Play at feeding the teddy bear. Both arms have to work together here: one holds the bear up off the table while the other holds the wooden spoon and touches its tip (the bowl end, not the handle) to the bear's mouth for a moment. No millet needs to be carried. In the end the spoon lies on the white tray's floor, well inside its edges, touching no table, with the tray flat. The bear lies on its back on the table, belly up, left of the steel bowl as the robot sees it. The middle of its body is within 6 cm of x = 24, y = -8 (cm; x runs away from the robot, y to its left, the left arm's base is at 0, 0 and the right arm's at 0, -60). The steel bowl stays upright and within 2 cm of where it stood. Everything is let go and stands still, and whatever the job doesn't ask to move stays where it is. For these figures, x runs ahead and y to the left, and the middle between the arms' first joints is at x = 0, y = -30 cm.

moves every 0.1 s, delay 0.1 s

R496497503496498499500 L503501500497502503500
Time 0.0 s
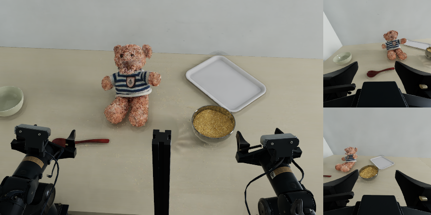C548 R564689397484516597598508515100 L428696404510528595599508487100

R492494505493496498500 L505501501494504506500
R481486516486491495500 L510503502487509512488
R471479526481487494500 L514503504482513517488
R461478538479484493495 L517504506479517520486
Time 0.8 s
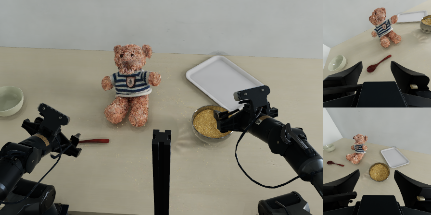C548 R546682414464551578592507538093 L435699407517561577585530457074

R449507558487482498500 L514513516480523518491
R449514556490482500500 L511517517480524517487
R449517555491482501500 L509520518479524517491
R450520554494482503494 L506525519478525515487
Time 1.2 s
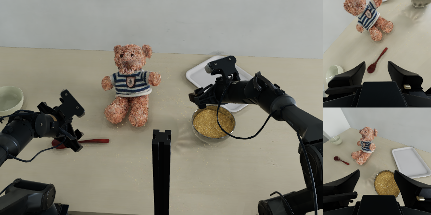C548 R530686433452564560584513553093 L439703412519581556563534430058

R450523554496483504494 L504529519478525514491
R453526552498483506495 L500533518478526511488
R455526550499484507500 L498536517478526510491
R462523542501486507500 L496534514480523506490
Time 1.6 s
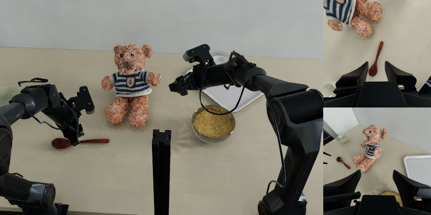C548 R515695452440564547573519566086 L439713419516594529535522409041

R468519535502488507500 L495532511482520504494
R478513524502491506500 L496524505486514502500
R485507517502493505500 L497517501489510501500
R492502509502496503500 L499510499493505500500
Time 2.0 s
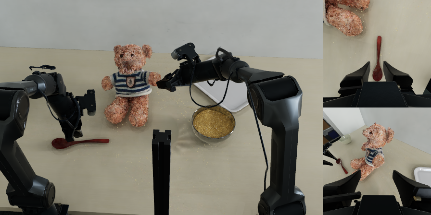C548 R505703462431560540563523574085 L437722424515598510514508401034

R496498505501498502500 L500505499496503500500
R499497503 L501503498497501499500
R499497502 L501502498497501499500
R499498502 L501502498
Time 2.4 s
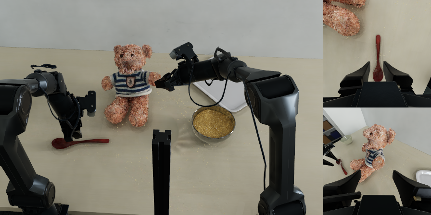C548 R504704464430559539562523575085 L437724424515599507511506401034

R499498502 L501502498497500499500
R499498501 L501501498
L501501499
hold
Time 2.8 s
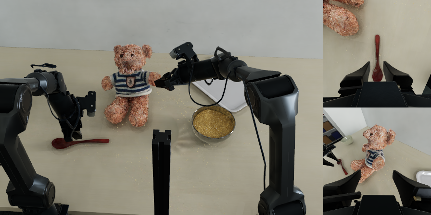C548 R504704464429559539561524576085 L437724423515599505510503401034

hold
hold
hold
L502506500
L503512501
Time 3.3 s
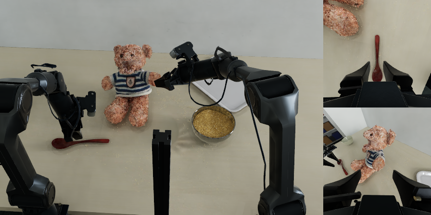C548 R504703464429558539561524576085 L437724423516599504511503401034

L504519501
L505525501
L505526500
L505525500502499500500
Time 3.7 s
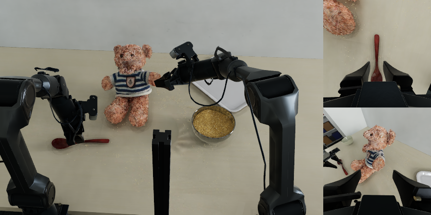C548 R504703464429558539561524576085 L438730423516599503511501401034

L504520500
L503517500
L502512501
L502509500
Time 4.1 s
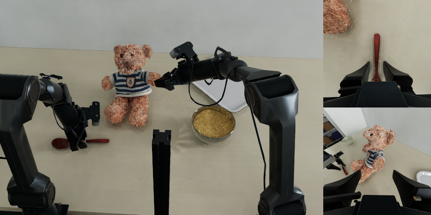C548 R504703464429558539561524576085 L439736423516599503513501401034

L501505500
L501503499
L501502499500501501495
L501502499500501501495
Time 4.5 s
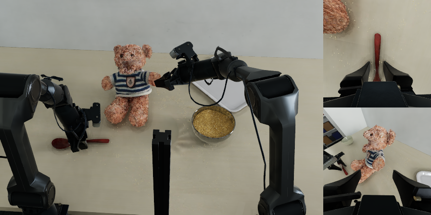C548 R504703464429558539561524576085 L439737423516599504513502401033

L501502499
hold
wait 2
L499501500501500501495
L499501500501500501495
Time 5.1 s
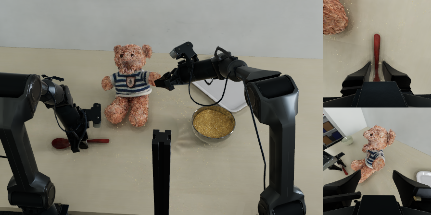C548 R504703464429558539561524576085 L439738423516599503512501401029

L499501500501500501492
L499501501501500501492
L499501501501500501492
L499501501501500501494
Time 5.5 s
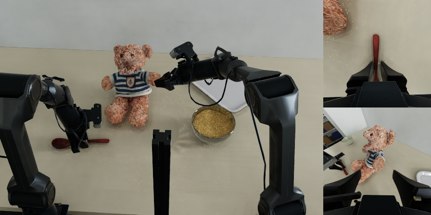C548 R504703464429558539561524576085 L440738423516599503512501401018

L499501501
hold
L499501501
L499501501
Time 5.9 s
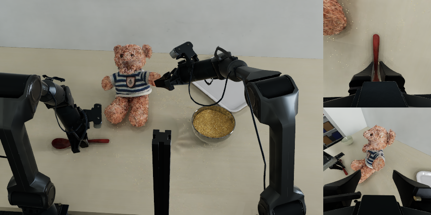C548 R504703464429558539561524576085 L440738423516599503512501401014

L499501501501500500495
L499501501501500500495
L499501501501500500495
L499501502501500500495
L499501501500500500495
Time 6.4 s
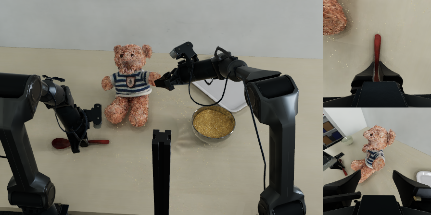C548 R504703464429558539561524576085 L440738423516599503512501401010

L499501501500500500495
L499501501501500500506
L499501501
L499501501
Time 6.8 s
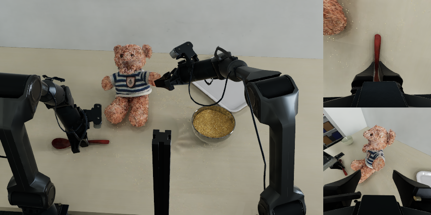C548 R504703464429558539561524576085 L440738423516599503512502401009

L499501501
L499501501
L499501501
hold
L499501501
R496502504 L499501501
R492505508 L499501501
R483510514500499501500
R476514518
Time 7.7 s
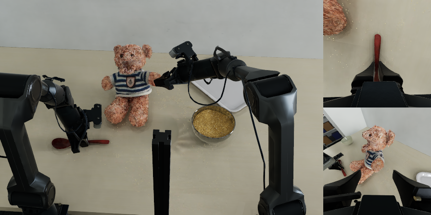C548 R503704466429558539561524576085 L440738423516599503511502401009

R472517517 L499497501
R472517515 L499493502
R477515512 L503482501501501500500
R481512510 L507471500501503500500
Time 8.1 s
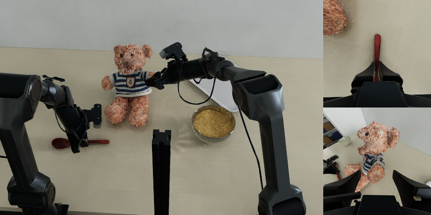C548 R495710472428558538560525576085 L439737423516599504511502401009

R487508507 L516462498502507499500
R491505505 L523458494501511498500
R495503503501501500464 L531457488502516498500
R498501502501501499464 L537456484503519498500
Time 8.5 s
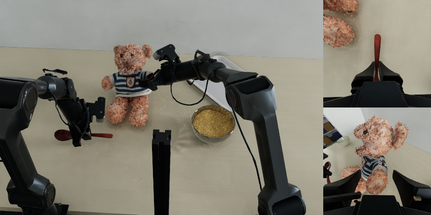C548 R490713473427557538559525576078 L444727423517598506503505400009

R498500501501500499460 L542456480504521497500
R498500500500500500460 L545456478505522497500
R498499499500500500460 L545456477507523496500
R498498499501500500460 L544456475507523495500
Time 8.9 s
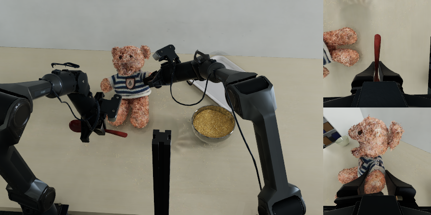C548 R490714474428558538560525576041 L459715417521597507479511403009

R498499499500500500460 L543456474508523494500
R499499500500500500460 L542455472508523494500
R500495500 L541454470509522492500
R500492500 L540454469509521491500
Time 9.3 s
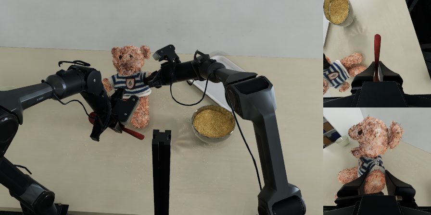C548 R490714474428558538560525576040 L474702410529595510456522413009

R499483497501499500490 L537454469509520490500
R498474495502497500490 L535455470508519490500
R497467485503492500490 L526459475507517490500
R495461476504488500490 L519463480506515491500
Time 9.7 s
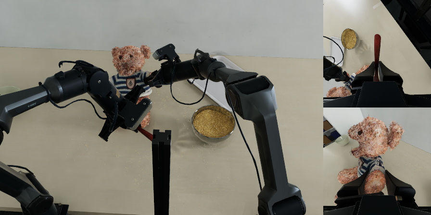C548 R491712473428559537560524576040 L486690401540591511441535427009

R492461463505481501490 L509472489504511493500
R491467453506477501490 L502478495503508495500
R490476444507473502490 L496484500501505496500
R489482439507471502490 L493487503501503497500
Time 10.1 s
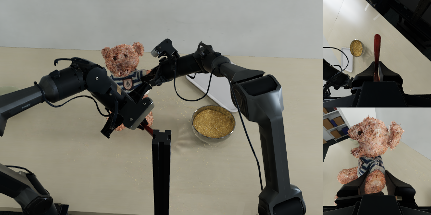C548 R488702463422557526544520588040 L490683399547587510435543437009

R488483440507472504490 L493490503
R488482441507473505490 L495490502
R490483449506476505490 L496491500
R492484456505480505490 L498491498
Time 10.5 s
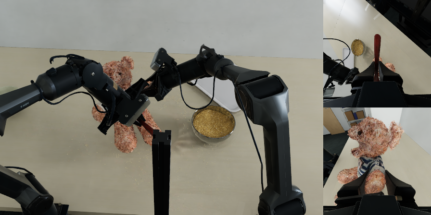C548 R485699445416555505515513598040 L488683401548587511435544439009

R494487468503486505490 L499491497
R496489476502490504490 L499491496
R498490485500495504490 L499492496
R499491491499497503490 L499492496
